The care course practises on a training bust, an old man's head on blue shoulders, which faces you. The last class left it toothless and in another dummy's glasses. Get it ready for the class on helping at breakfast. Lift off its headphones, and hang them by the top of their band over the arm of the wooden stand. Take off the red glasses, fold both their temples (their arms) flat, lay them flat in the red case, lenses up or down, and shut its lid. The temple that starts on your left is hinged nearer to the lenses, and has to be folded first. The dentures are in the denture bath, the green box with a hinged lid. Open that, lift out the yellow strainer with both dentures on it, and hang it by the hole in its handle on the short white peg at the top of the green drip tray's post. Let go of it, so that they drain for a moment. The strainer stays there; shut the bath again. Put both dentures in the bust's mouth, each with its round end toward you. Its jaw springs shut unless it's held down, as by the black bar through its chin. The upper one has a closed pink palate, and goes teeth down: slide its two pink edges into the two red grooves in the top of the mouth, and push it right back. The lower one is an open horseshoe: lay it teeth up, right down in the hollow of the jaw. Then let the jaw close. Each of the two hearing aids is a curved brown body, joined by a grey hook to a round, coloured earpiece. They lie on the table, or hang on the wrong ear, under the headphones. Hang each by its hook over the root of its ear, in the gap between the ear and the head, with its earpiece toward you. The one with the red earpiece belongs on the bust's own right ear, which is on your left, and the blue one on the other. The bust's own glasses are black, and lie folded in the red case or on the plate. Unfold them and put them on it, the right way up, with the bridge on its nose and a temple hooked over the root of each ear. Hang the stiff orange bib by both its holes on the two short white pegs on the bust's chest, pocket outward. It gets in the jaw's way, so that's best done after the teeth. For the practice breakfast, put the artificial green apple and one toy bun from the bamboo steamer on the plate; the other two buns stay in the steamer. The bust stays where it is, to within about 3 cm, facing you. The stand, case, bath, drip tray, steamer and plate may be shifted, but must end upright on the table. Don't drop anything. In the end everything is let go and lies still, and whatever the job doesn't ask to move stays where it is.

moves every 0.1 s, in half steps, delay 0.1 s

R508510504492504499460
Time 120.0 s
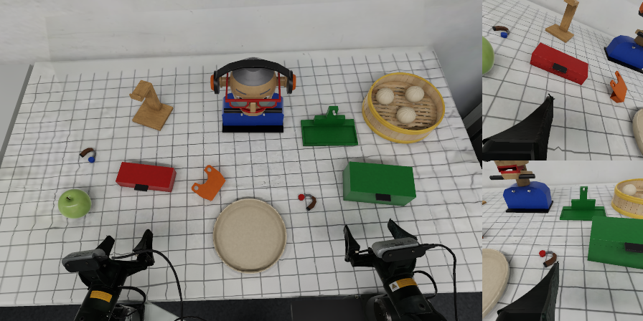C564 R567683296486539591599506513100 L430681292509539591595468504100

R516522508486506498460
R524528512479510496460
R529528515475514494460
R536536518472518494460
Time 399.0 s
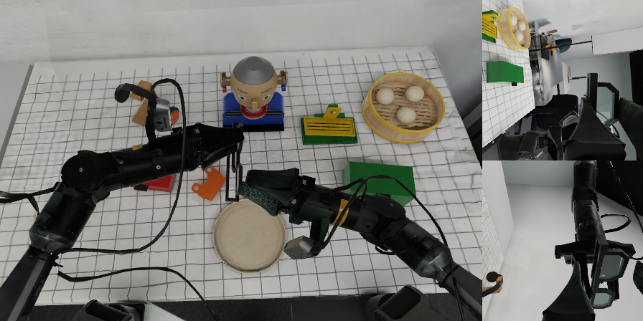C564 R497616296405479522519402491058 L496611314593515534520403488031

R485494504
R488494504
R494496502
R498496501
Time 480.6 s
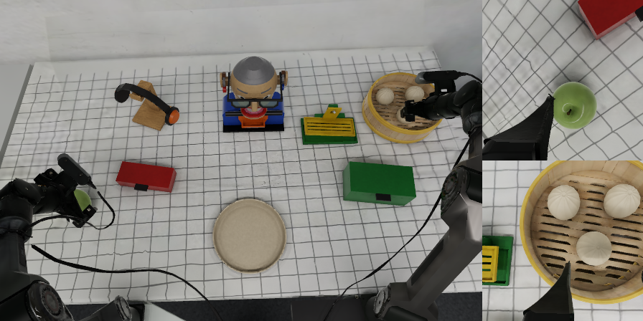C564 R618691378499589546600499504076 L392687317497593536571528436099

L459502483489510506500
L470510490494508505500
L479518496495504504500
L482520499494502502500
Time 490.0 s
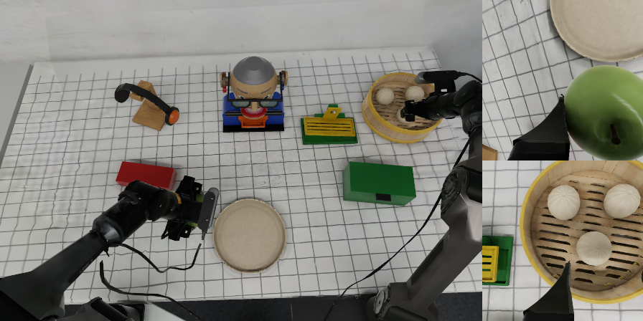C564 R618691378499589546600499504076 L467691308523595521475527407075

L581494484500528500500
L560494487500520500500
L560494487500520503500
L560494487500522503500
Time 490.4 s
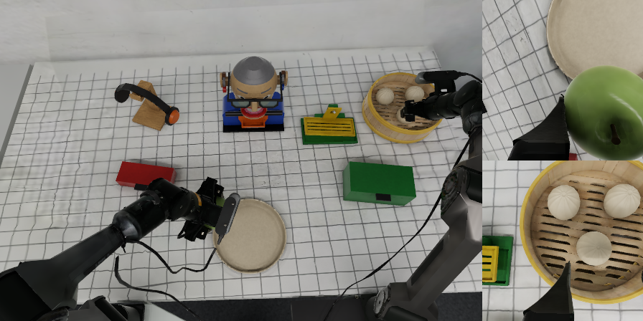C564 R618691378499589546600499504076 L479690306526595518463527411075

L561496488498522501500
L553496490498520501500
L540496490498516501500
L529506488498512501500
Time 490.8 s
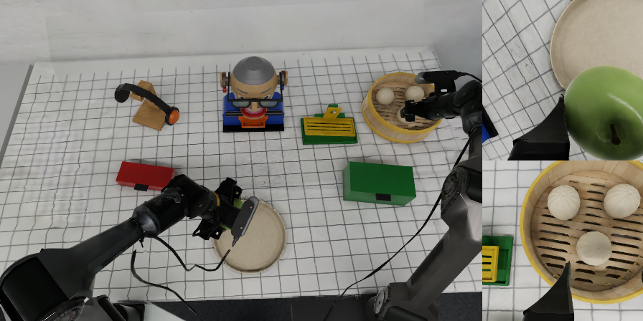C564 R618691378499589546600499504076 L488690306527595515454527415075

L521514489500508500500
L517516492500508500500
L516514495502506499500
L515514496
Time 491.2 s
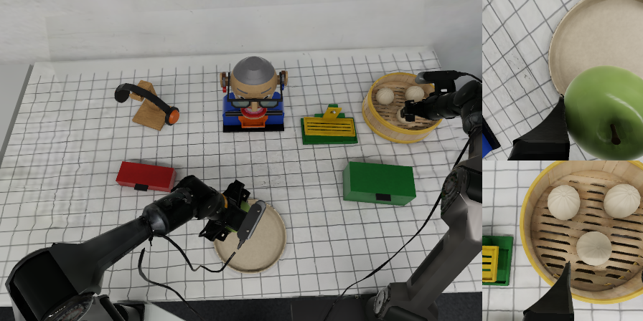C564 R618691378499589546600499504076 L491692305527595513450526417075

L515514496502504499500
L514516495500506500500
L511514494
L508508494
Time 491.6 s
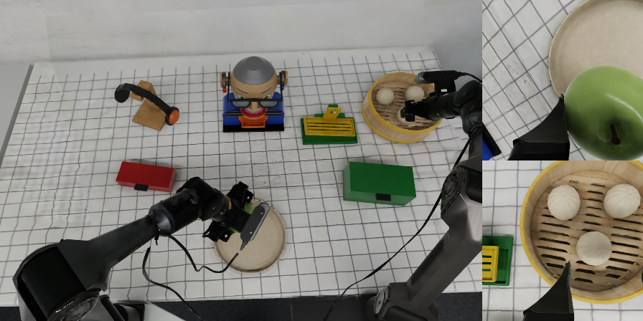C564 R618691378499589546600499504076 L493694305527595513448526418075

L508502497
L505500496
L505500496
L505500496
L503500498
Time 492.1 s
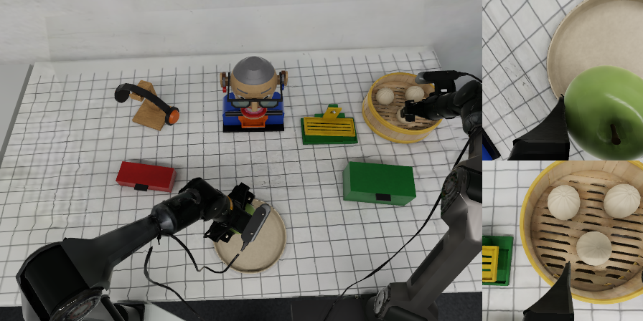C564 R618691378499589546600499504076 L494695304527596513447525419075

hold
hold
hold
hold
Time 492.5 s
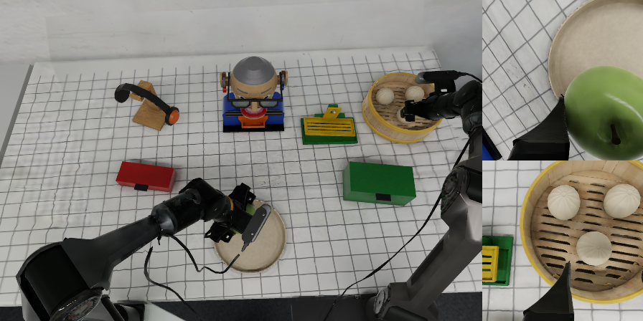C564 R618691378499589546600499504076 L494695304527595513447526419075

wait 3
L500518500
L502532499
L502536499
L502534499
L501530502
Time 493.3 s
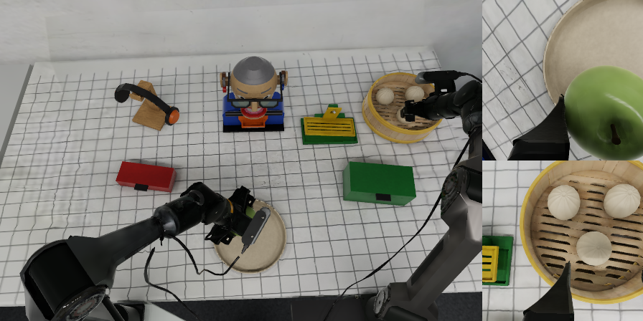C564 R618691378499589546600499504076 L494698304528595513447526419075

L501526502
L500524500
L500518500
L500516500
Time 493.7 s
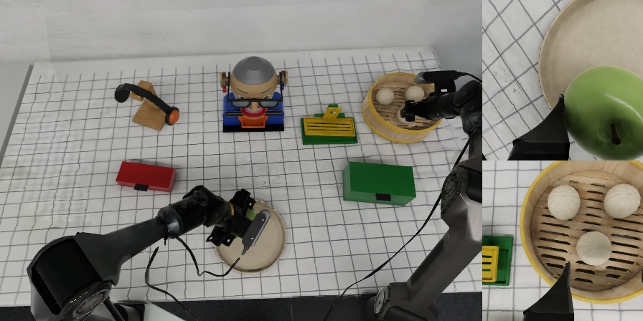C564 R618691378499589546600499504076 L494702304528595513447526419075

L498518501
L498520501
L498516501
L498510501
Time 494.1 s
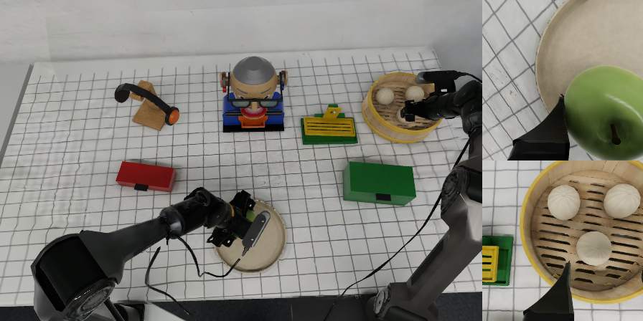C564 R618691378499589546600499504076 L494705304528595513447526419075

L498506501
L498504501
L498504501
hold
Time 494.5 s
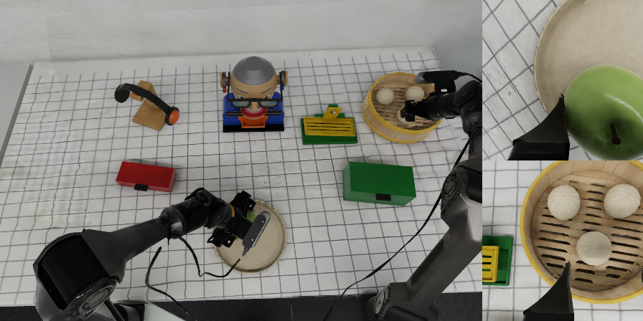C564 R618691378499589546600499504076 L494705304528595513447526419075

hold
hold
L498500501500500500518
L498500501500500500518
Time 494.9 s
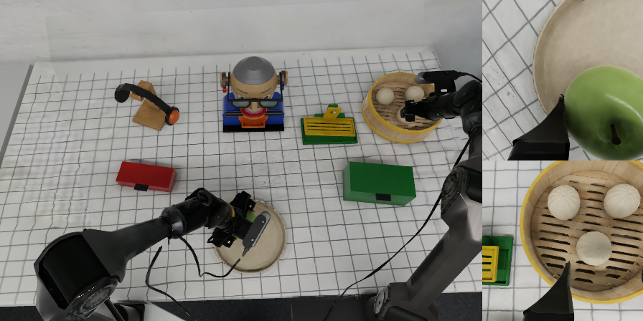C564 R618691378499589546600499504076 L494706304528595512447526419079

L498500501500500500510
hold
hold
hold
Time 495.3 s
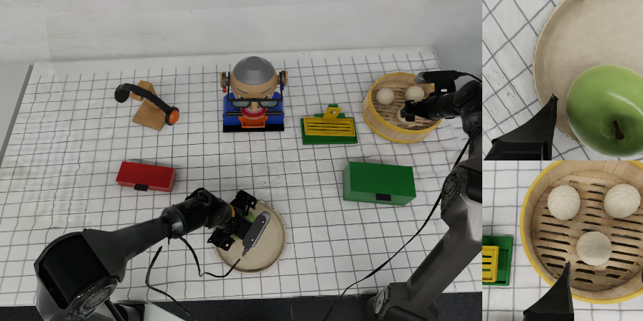C564 R618691378499589546600499504076 L494706304528595512447526420093

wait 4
R501524512
R501544522
R502548526
R501544527
R499532526
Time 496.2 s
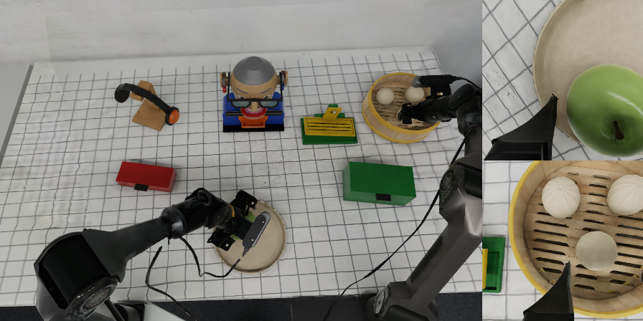C564 R619698379498590544600500503076 L494706304528595512446526420093

R499524526
R500520523
R501512517
R499510516
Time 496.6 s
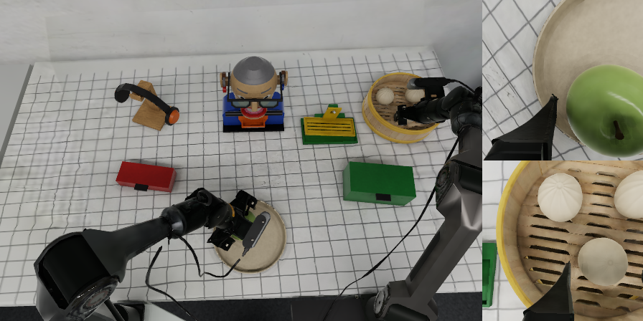C564 R619703382498590544600500503076 L494706304528595512446526420093

R499510516
R499512516
R499512516
R499510516
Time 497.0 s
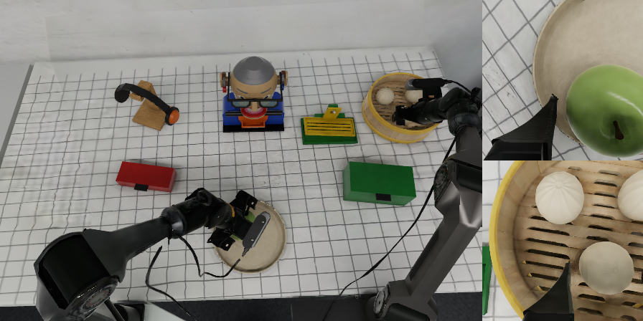C564 R619705383498590544600500503076 L494706304528595512446526420093

R500504513
R499500508
R499498508
R499498508
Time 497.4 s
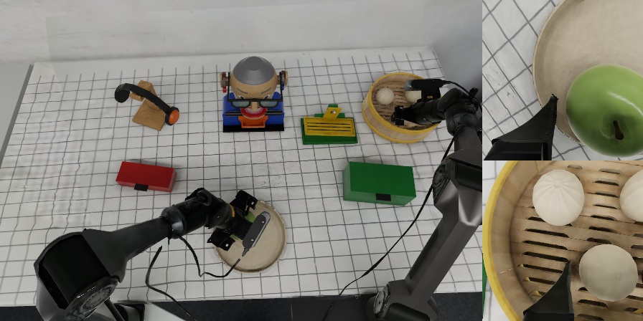C564 R619706384498590544600500503076 L494706304528595512447526420093

R498498507
R498498507
R499498506
hold
hold
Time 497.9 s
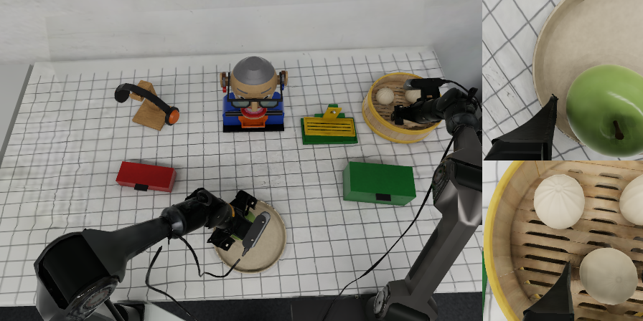C564 R619706385499589545600500504076 L494706304528595512447526420093

R500500500500502500495
R500500500500502500495
R500500500500502500491
R502500499500500500491
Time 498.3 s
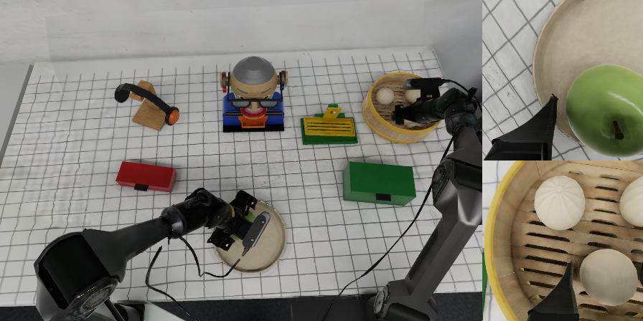C564 R618706385499589546600499504070 L494706304528595512447526420093

R500502497500500500491
R500500497500500500491
R499502498498500501491
R499502498498500501491
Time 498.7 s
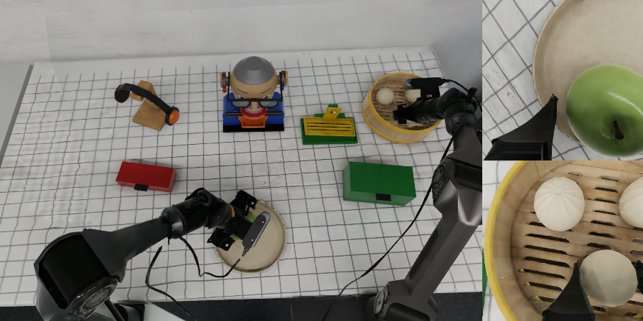C564 R618706385499589546600499504056 L494706304528595512447526420093

R499502498498500501491
R500502497498500501491
R500500497498500501491
R500502497498500501491
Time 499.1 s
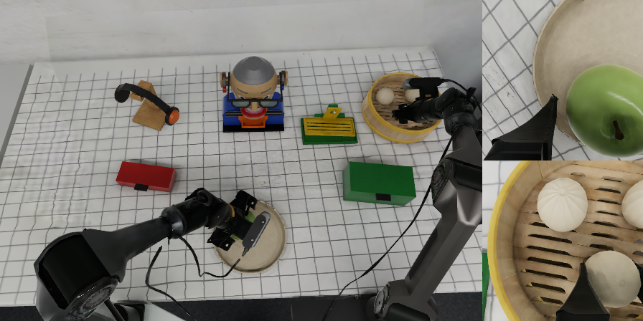C564 R618706385499589546600499504045 L494706304528595512447526420093

R500502497498500501491
R500502497498500501495
R500500497500500500495
R500500497500500500495
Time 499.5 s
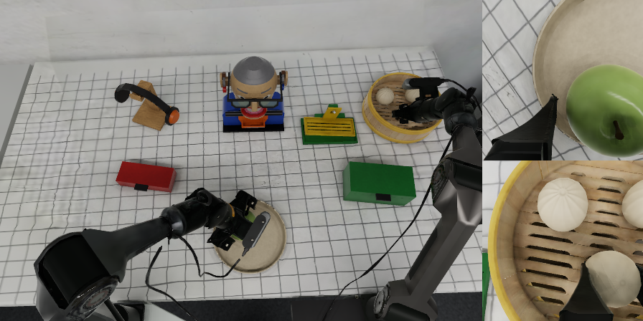C564 R618706385499589546600499504042 L494706304528595512447526420093

R502502499500500500506
hold
hold
R500476497 L494476495
R500450497 L487452493
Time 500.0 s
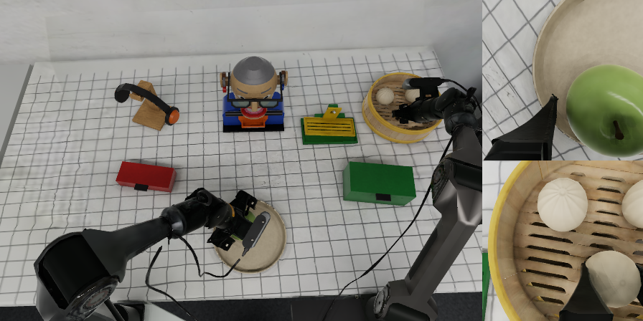C564 R618706385499589546600499504042 L494706304528595512447526420093

R495422494 L479422489
R492396493 L471402489500498500500
R474408479506496495500 L466410501503490498500
R455432464506494495500 L459428512504482495500
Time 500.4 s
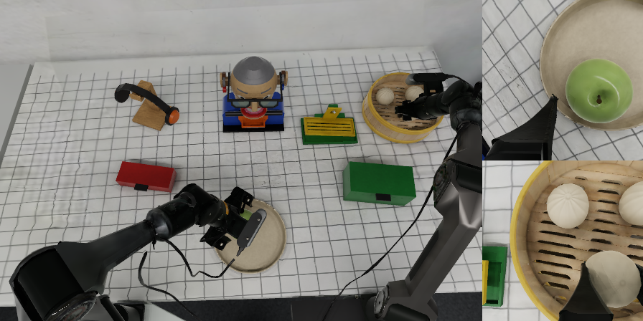C564 R616700383496590543600502504042 L492696302529595512447527420093

R448462459505492496500 L459448516504480495500
R441478459505490496500 L457458520505478494500
R438480459506490495500 L456466521505476494500
R436478459509490495500 L453470521505474494500
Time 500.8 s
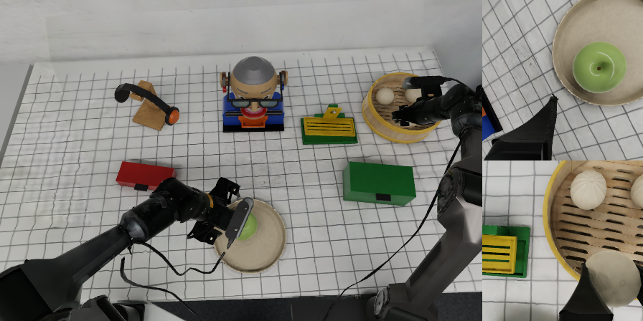C564 R609694374495591542600502507042 L485686305531593518458531415093

R433476458509490495500 L453470521505472494500
R433476458509490495500 L454468523505472494500
R434476457509490495500 L453466524507472492500
R434478457509490495500 L453466524507474492500
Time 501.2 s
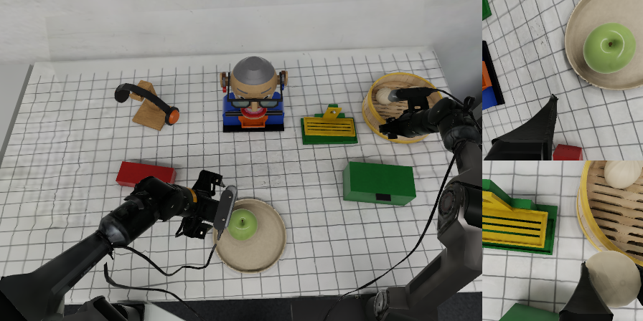C564 R598693364493591541599502512042 L478681309532591525473535410093

R433480456509490495500 L453468524507474492500
R434480457510490497500 L454468523505472494500
R434480457510492497500 L454468523505472494500
R432480457509492498500 L454468523507472492500
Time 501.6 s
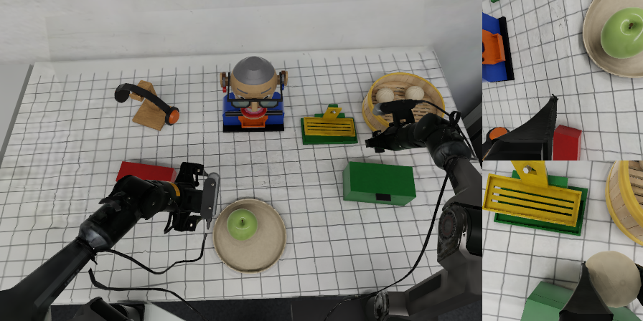C564 R586692355491591541598501518042 L471676313531589533488539409093

R432482457509492498500 L451468522507472492500
R433484456508492497500 L453468521507472492500
R433484456508492497500 L454466523507472492500
R434486457508492497500 L454466523507472492500
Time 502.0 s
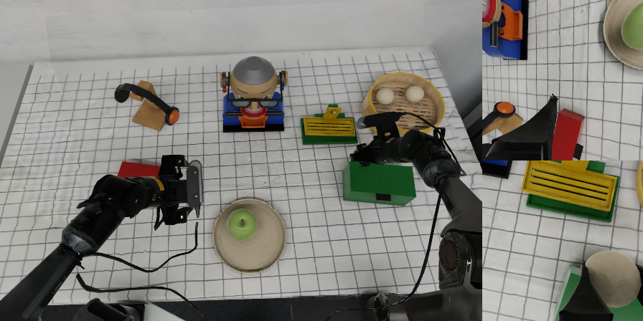C564 R574691345488590541597502522042 L464672317530586541504542409093

R458486474508494497500 L467474516504482495500
R458488474508494497500 L482482509503490498500
R450488468509494498500 L495486504
R438488459509492498500 L500488500
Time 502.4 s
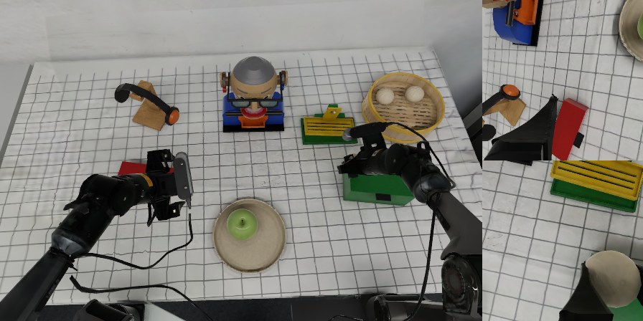C564 R566690338487591540597502526042 L459670319527585545514543411093

R455488474509494498500 L500488500
R456488473509494498500 L498488501
R450490468509492498500 L501490502
R438492459509490498500 L500494500
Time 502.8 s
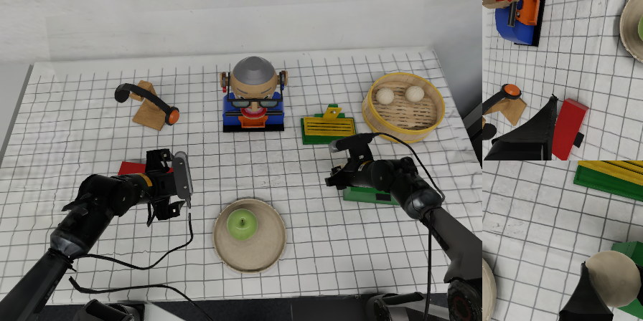C564 R557690331486591540596502529042 L459669319528585546515543411093

R433494456509490498500
R433492456510490500500
R433492456508490501500
R432492457510490503500
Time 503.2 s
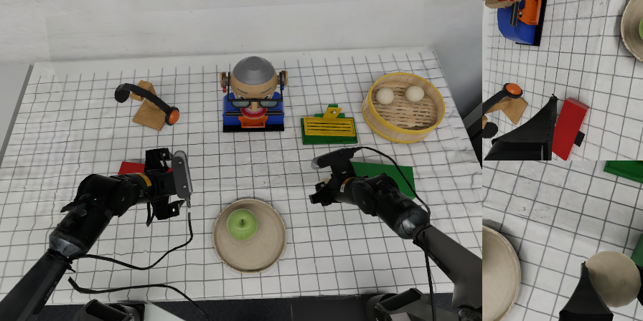C564 R547691322485591539594501534042 L459668320527584546515544411093

R429494456510490503500
R429494456510490503500
R429494456508490504500
R426494456508490504500
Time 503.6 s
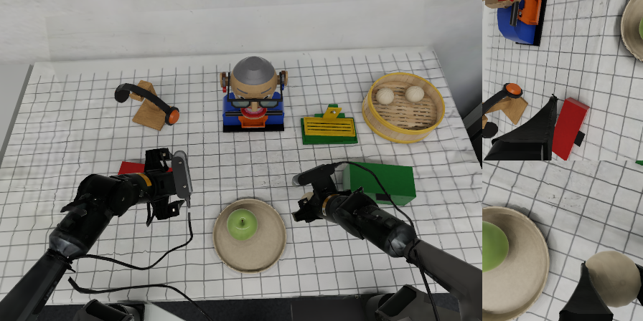C564 R536692313484590539592500539042 L459668320527584546515544411093

R426496453505490504500
R451496469504492502500
R453500468503492500500
R445502461503492500500
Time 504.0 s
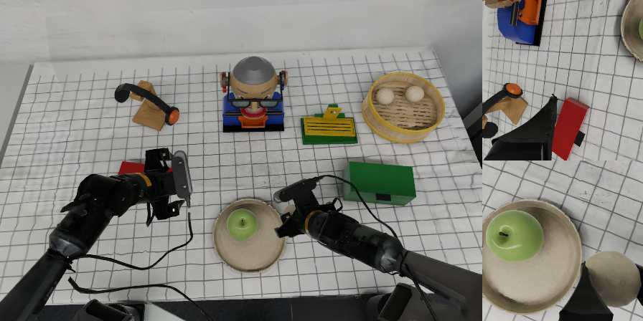C564 R525692305480589540590501543042 L459668320527584546515544411093

R431504452503490500500
R426500453503490500500
R430498458504490502500
R438498465504492502500
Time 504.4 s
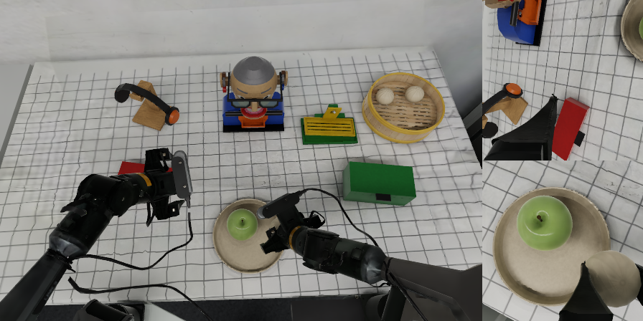C564 R517693298479590539588500547042 L459668320527584546515544411093

R448496472504492502500
R461496482504494502500
R471504489503496500500
R478510494
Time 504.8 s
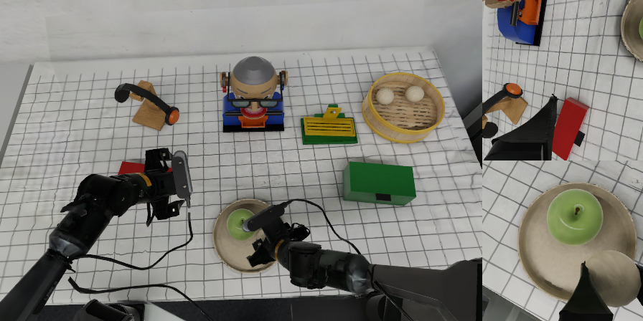C564 R509694292477590538587501550042 L459668320527584546515544411093

R481512495503496500500
R479510496504494502500
R479510496505494504500
R478512494504494505500
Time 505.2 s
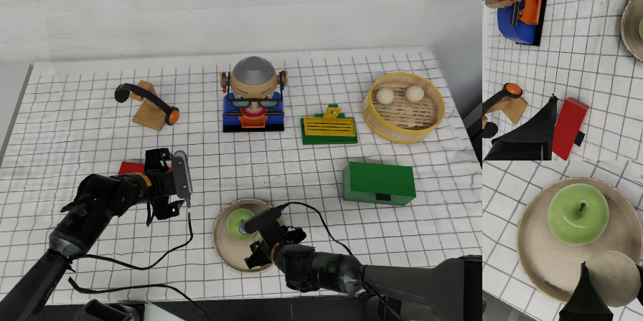C564 R508697292479590538587499549042 L459668320527584546515544411093

R482514493502494503500
R484512492501494502500
R488508494501494502500
R489504496501494502500
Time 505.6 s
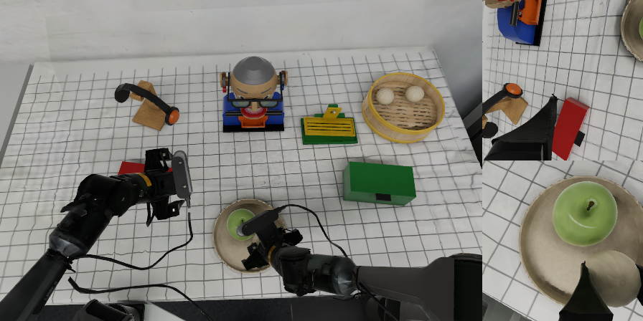C564 R507698291478590539587500549042 L459668320527584546515544411093

R490502497502494503500
R490502497504494502500
R490500497503494500500
R490500497501494502500
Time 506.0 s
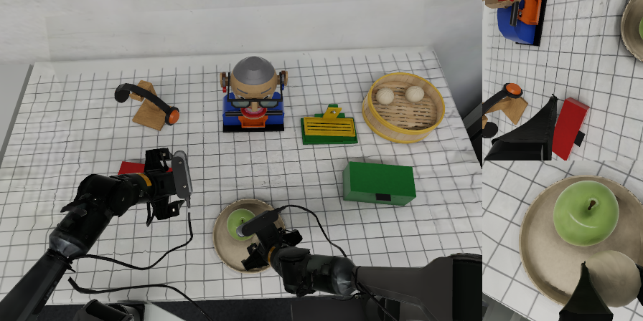C564 R506699291478589539587500549042 L459668320527584546515544411093

R490500497501494502500
R493498498
hold
hold
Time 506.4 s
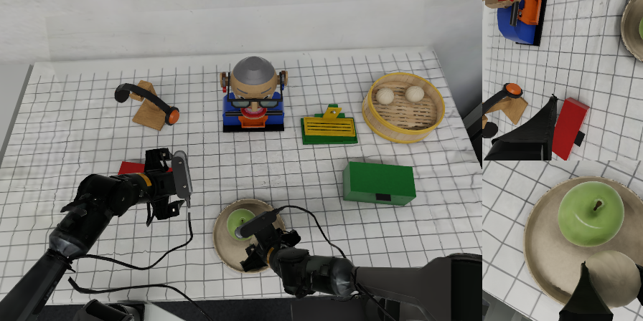C564 R505699291477589539586501551042 L459668320527584546515544411093

hold
R500518497
R502532496
R502538496
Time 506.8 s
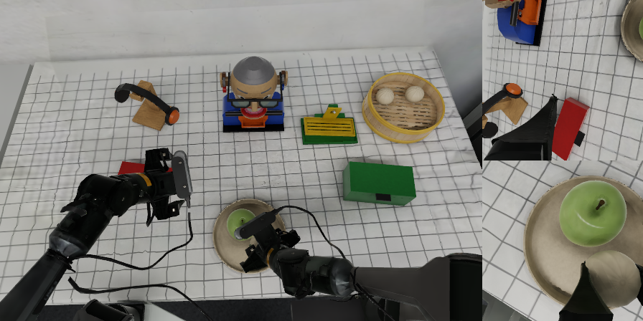C564 R505700290476589539585500552042 L459668320527584546515544411093

R502534496
R500528497
R500524497
R502520499
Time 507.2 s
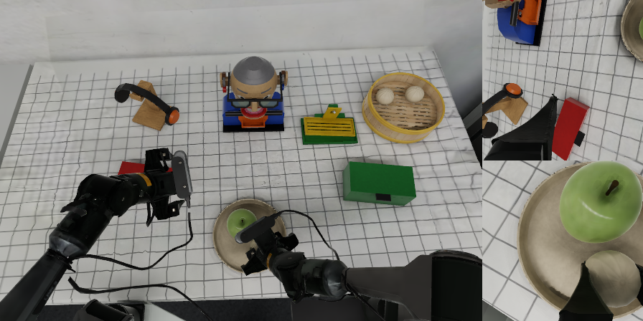C564 R505706290476589539585499553042 L459668320527584546515544411093

R503516498
R504514499
R504516499
R503518500
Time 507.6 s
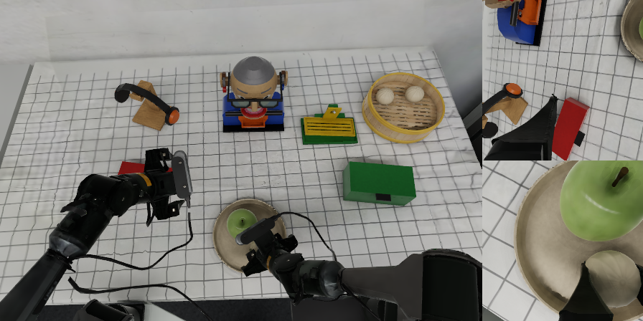C564 R505708290476589539585500553042 L459668320527584546515544411093

R503514500
R503508500
R504504499
R504502499
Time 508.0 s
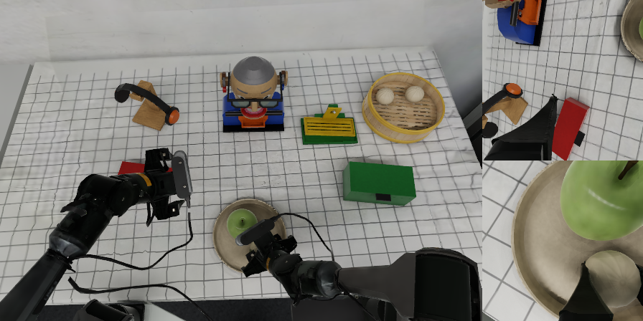C564 R505710290476589539585500553042 L459668320527584546515544411093

R504502499
R504502502
hold
R503500500499502498527
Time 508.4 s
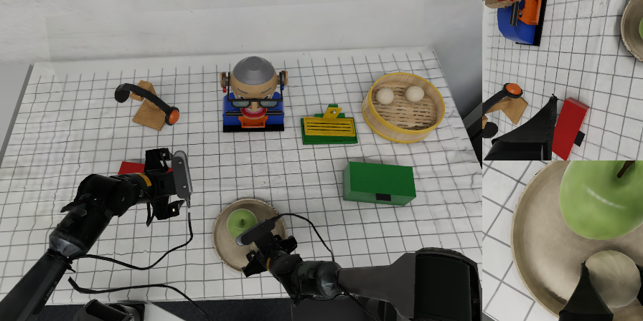C564 R505710289476589539585500552042 L459668320527584546515544411093

R502500499500502497527
R500500500500502500515
hold
hold
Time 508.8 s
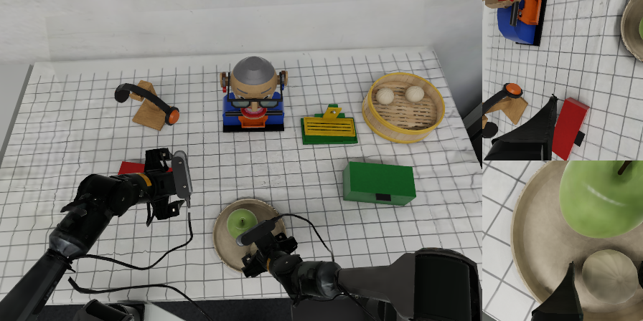C564 R505710289476589539585501552068 L459668320527584546515544411093

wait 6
R505474491
R511450479
R519418473
R524398472
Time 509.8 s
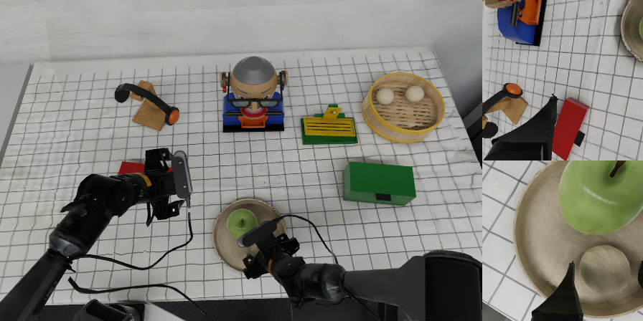C564 R506708288477589539586499552068 L459668320527584546515544411093

R545404506501510504512
R563418540502518506512
R568436559503522508506
R565448561503520508500
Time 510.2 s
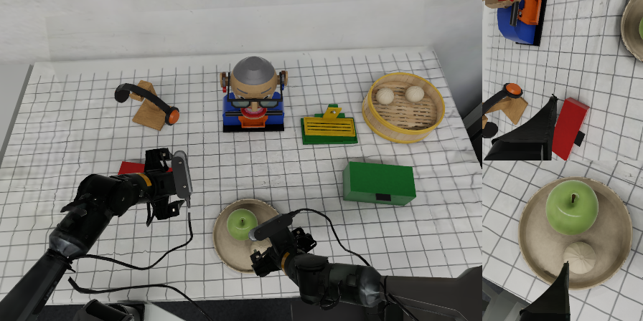C564 R513691290477588542589501546079 L459668320527584546515544411093

R558454559503518508500
R538470536502510506500
R535468536502510506500
R541462544503514508500
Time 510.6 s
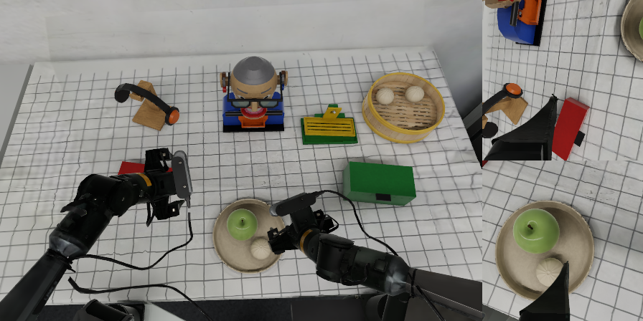C564 R523686298480587545593502536079 L459668320527584546515544411093

R545458552505516509500
R534466537505512509500
R526468531505508506500
R524470527505508506500
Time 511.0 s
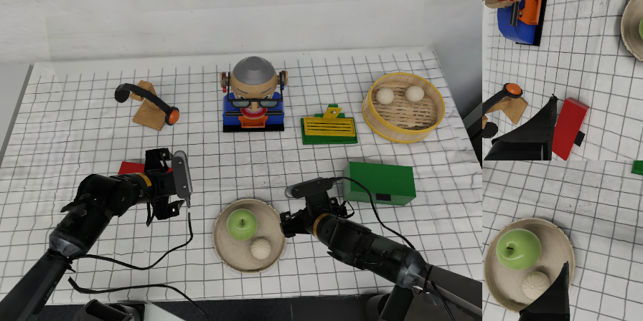C564 R529681306482586548596504528079 L459668320527584546515544411093

R522470529505508506500
R518474524503506508500
R515476519502504506500
R512478516502504506500
